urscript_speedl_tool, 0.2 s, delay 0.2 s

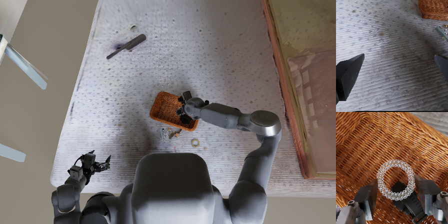R 80 1276 639, -17 91 38, 92 1 39, 51. L -327 1128 330, 22 60 77, 96 -1 -27, 88. Camera 1380, 0 90 44, 100 0 0

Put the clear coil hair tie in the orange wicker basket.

speedl(in_tool([0.060, -0.051, 0.065, 0.02, 0.00, -0.07]), a=5) # right
rq_move(227) # right
speedl(in_tool([0.000, 0.000, 0.000, 0.00, 0.00, 0.00]), a=5) # left
rq_move(0) # left
